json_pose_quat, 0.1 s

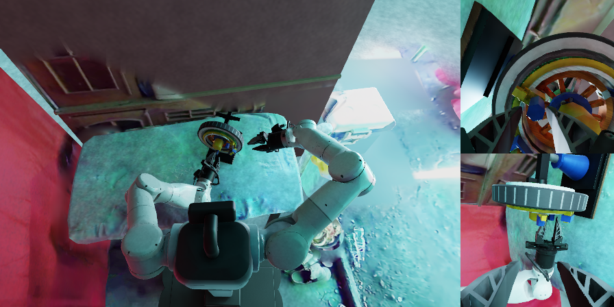R 463 -168 279, 19 81 -56, -9 -55 -83, 45. L 530 -9 105, 93 -36 1, 15 42 89, 29. Camera -169 -33 1320, 50 -3 -86, -5 -100 0
{"right": {"position": [0.463, -0.168, 0.279], "rotation": [0.466, -0.878, 0.085, -0.062], "gripper": 0.045}, "left": {"position": [0.530, -0.009, 0.105], "rotation": [0.664, 0.470, 0.521, 0.258], "gripper": 0.029}}

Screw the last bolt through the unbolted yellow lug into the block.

{"left": {"position": [0.531, -0.005, 0.105], "rotation": [0.693, 0.387, 0.586, 0.164], "gripper": 0.030}}
